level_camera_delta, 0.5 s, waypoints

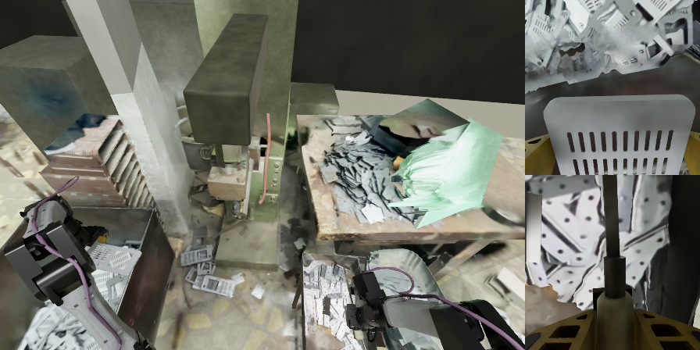R 315 885 210, 1 99 14, 100 0 -8, 23. L -555 768 377, 3 100 -3, 21 2 98, 83. Camera 822, 1 72 70, 100 -1 0

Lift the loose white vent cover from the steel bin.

R499531510507501500484 L535481489503506503486
